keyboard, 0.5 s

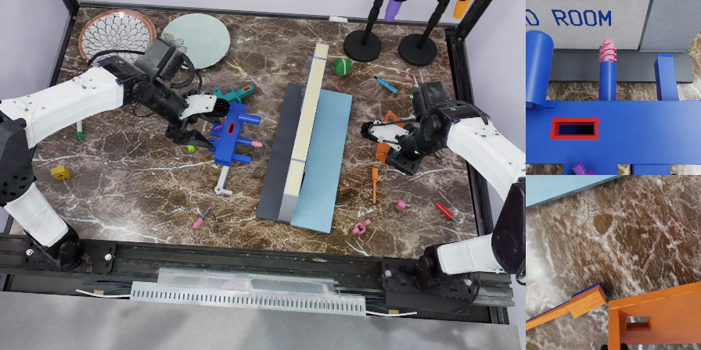R 317 851 397, -20 97 14, 50 -2 87, 5. L -97 780 426, 69 70 -16, -20 -2 -98, 59. Camera 926, 2 92 39, 100 -2 0

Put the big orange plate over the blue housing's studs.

R> a36 r16 s25 i8 q1 j17 x5 L> d38 r11 w7 i1 e1 l1 x12
